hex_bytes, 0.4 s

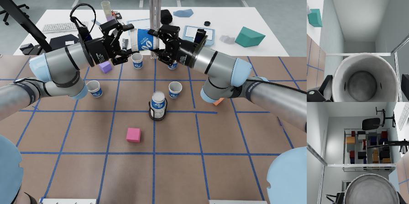R -9 306 426, -87 1 50, 0 100 -1, 62. L -65 303 433, 86 0 50, 0 -100 0, 88. Camera 734, 0 87 49, 100 0 0

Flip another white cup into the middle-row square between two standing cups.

7FD8008038008008004BF8027FB7F2800800800003
